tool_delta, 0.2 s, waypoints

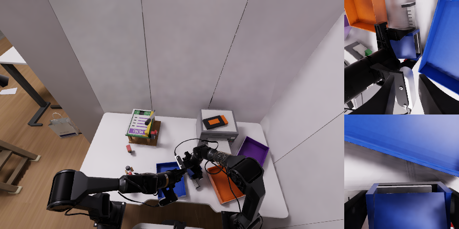R 116 942 331, -16 98 -8, -43 0 90, 80. L 40 782 247, 51 78 36, -78 60 -20, 24. Camera 972, 1 79 62, 100 -2 0

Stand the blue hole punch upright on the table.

R499497503500500500459 L528519551462486521499
